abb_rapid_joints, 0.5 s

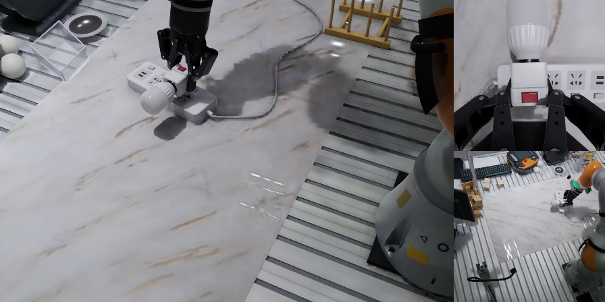R joints -23 40 2 -89 20 57 -110, 552 -105 71, 6 29 -95, 98 -22 0, 42. Camera 88 554 743, 33 -58 -74, -89 -45 -4
MoveAbsJ [-22.7,39.5,1.6,-88.6,19.6,56.7,-110.5], vmax, fine, tool0;
g_MoveTo 42.0;

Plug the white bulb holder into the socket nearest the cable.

MoveAbsJ [-22.7,40.1,1.7,-88.8,19.7,56.1,-110.7], vmax, fine, tool0;
g_MoveTo 1.7;
